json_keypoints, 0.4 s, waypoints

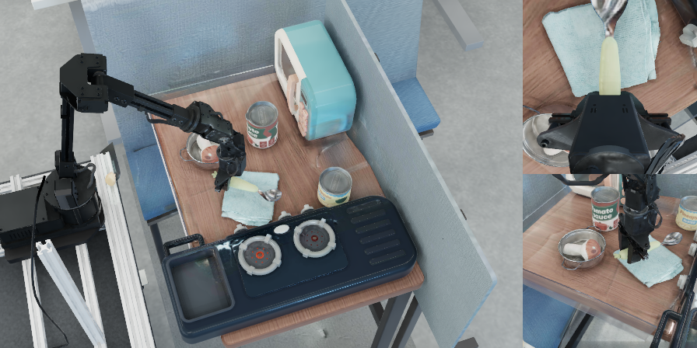R 297 -38 50, -2 1 -100, -63 -77 1, 21. Camera 143 -790 1281, 15 51 -85, 95 -30 -1
{"arm": {"points": [299.3, -39.2, 170.2, 309.6, -22.3, 50.1, 283.5, -54.2, 50.4]}}

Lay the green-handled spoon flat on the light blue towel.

{"arm": {"points": [301.5, -42.3, 153.1, 308.0, -29.3, 33.1, 289.6, -51.6, 33.1]}}
